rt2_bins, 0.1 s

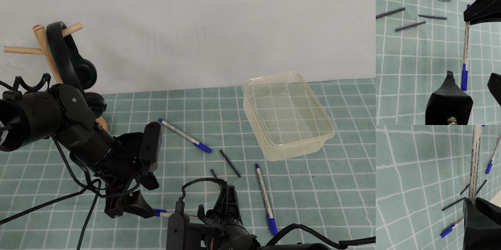R 226 4 99, 56 8 -83, 83 -11 55, 8. L 257 120 135, -21 -47 -86, -98 6 20, 51. Camera 35 38 641, 60 2 -80, -1 -100 -4

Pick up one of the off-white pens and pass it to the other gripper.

0 129 130 128 126 127 129 255 128 128 128 128 128 128 127
